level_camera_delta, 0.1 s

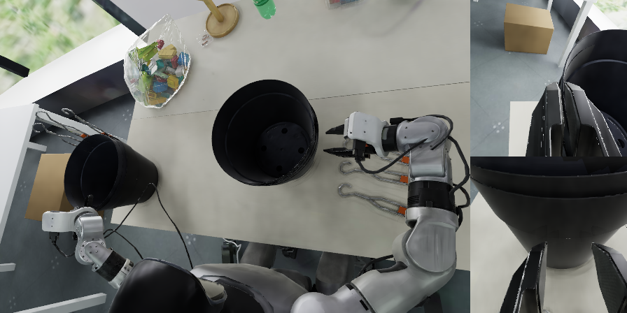R -58 582 183, -93 31 18, 19 0 98, 34. L -759 516 60, -87 37 32, 24 -23 94, 3. Camera 718, -42 87 27, 90 44 0

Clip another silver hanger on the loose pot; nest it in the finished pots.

R500499500500500500500 L501504503500501498497
